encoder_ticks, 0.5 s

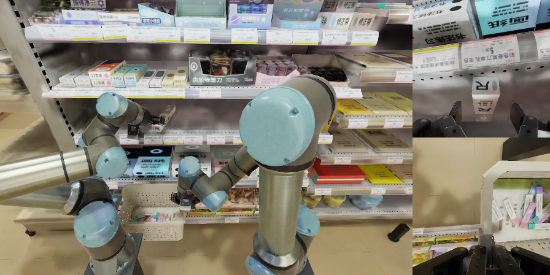R joints 135 -80 143 -167 -94 46, 206 68 561, 21 13 -97, 0 99 13, 4. L joints 34 -135 142 -141 -58 -30, 407 201 880, 76 -16 -62, 21 98 0, 66. Camera -342 -7 1316, 82 -3 -57, -2 -100 1
3587,1142,3672,146,980,2575,4,2436,516,3667,448,1393,1709,66

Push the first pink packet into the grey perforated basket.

3616,1430,3550,-18,973,2604,0,2436,516,3667,448,1393,1709,66
